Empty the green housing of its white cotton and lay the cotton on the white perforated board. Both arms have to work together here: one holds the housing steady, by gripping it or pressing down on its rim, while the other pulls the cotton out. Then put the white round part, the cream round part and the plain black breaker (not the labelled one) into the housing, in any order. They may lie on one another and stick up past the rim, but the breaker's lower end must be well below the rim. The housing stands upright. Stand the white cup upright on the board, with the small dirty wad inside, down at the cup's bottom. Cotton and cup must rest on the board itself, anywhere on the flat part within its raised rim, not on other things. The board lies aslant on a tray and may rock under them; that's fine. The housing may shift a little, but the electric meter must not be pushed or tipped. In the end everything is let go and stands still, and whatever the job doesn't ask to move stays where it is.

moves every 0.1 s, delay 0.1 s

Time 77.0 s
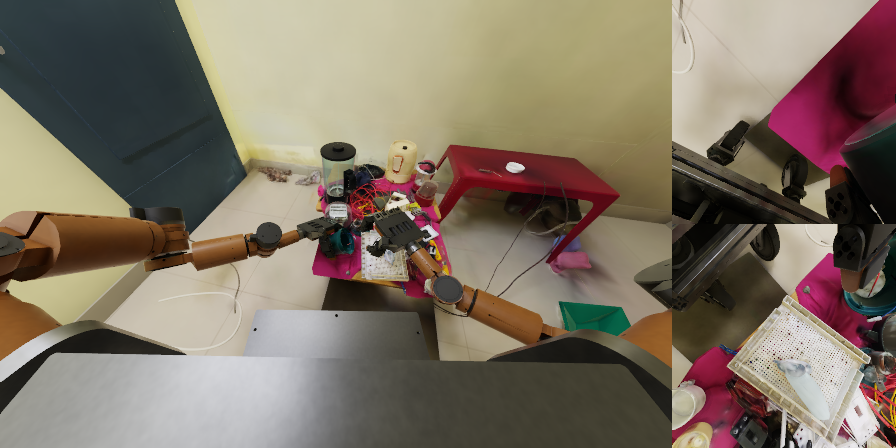C549 R539653362469595507491504400070e642631269 L498682371532581451526542587044e384612319 E500548

R558500488504487486500
R558500488503487486500e577460521
R557503489503488486500
R555507488502488489500
R555510489502488490500
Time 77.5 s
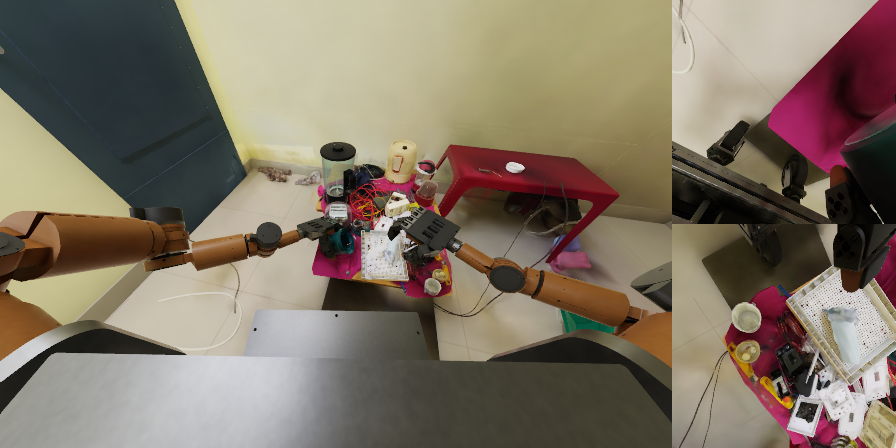C549 R570654354489599505517507402070e677610277 L498682371532581451526542587044e384612319 E500548

R553513489502489491500
R550517489500490493500
R548519488499491495500
R547520488499491496500
R546522488498491497500
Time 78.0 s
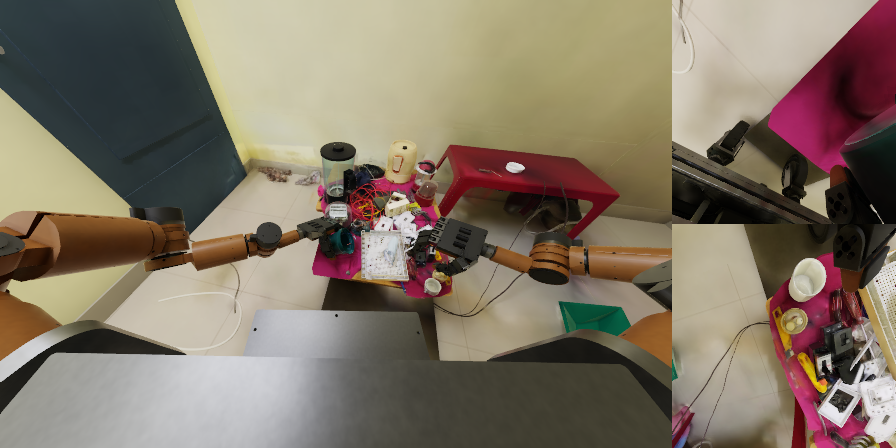C549 R596663347498600503536503407070e694582286 L498682371532581451526542587044e384612319 E500548

R541520490499493498500
R536518491499494498500
R525513493499495499500
R515507497499497499500
R507503498
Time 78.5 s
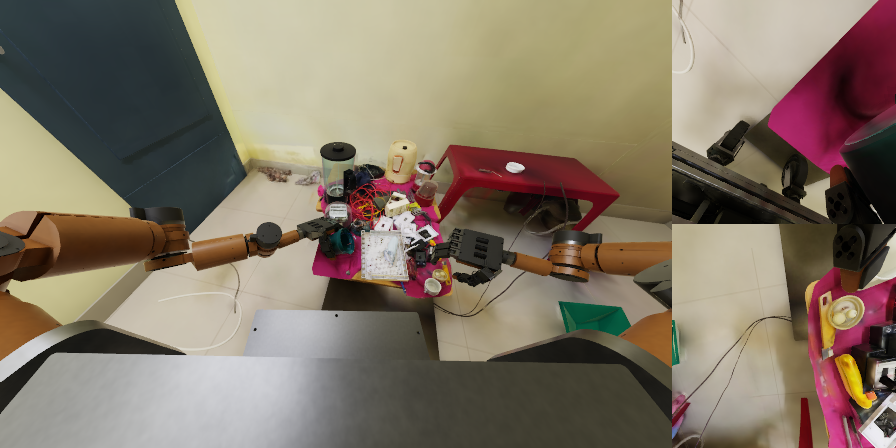C549 R612671342500600500546500411070e695577287 L498682371532581451526542587044e384612319 E500548

hold
hold
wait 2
R501506502
R502512504
R502520506
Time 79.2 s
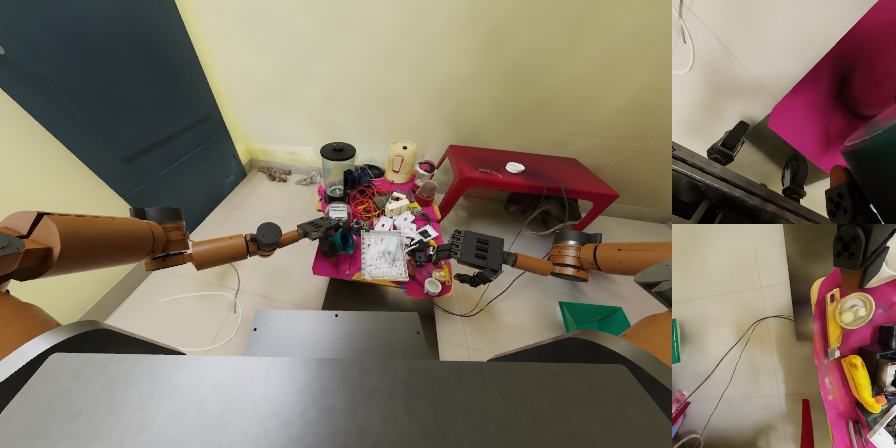C549 R613674343500600500546500411070e693579288 L498682371532581451526542587044e384612319 E500548

R503526507
R501523505
R499519502
R500516501
R500515500e491510508
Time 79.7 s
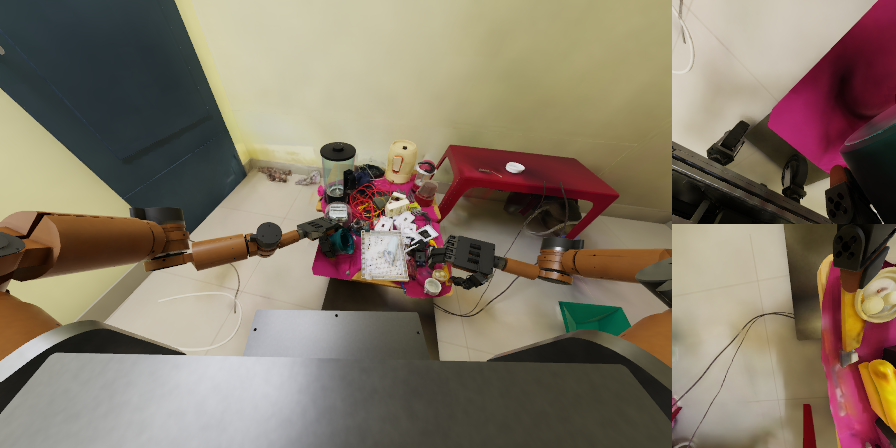C549 R614685345500600500546500411070e689587290 L498682371532581451526542587044e384612319 E500548

R500510499500500501491e493505508
R500500500500500500491
R500500500
hold
hold
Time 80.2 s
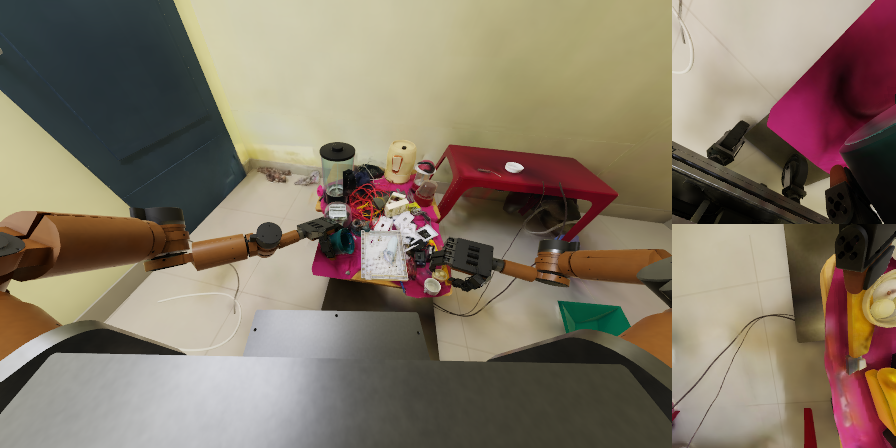C549 R614686344500600499546499411060e688588291 L498681371532581451526542587044e384612319 E500548

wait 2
R500498500500500501511
R500496500501500500511
R501497503501500500505
R501499505
R500500503
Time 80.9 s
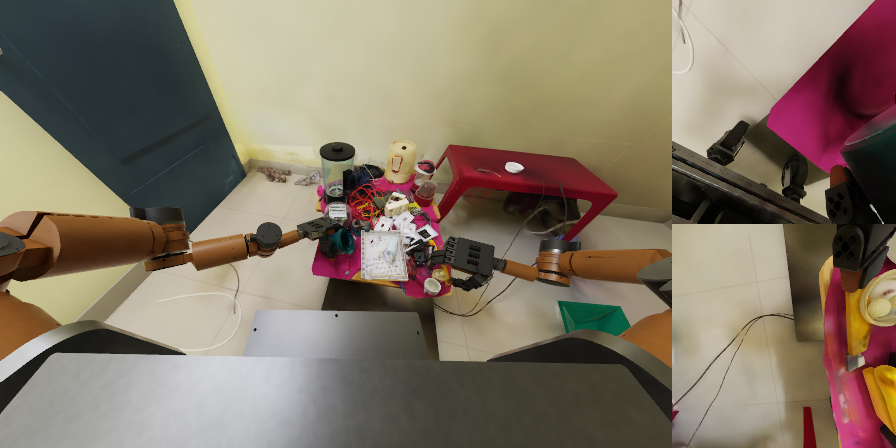C549 R614685345499600500546500411074e688588291 L498681371532581451526542587044e384612319 E500548

hold
R500503500
R500506500
R500507500
R500508501
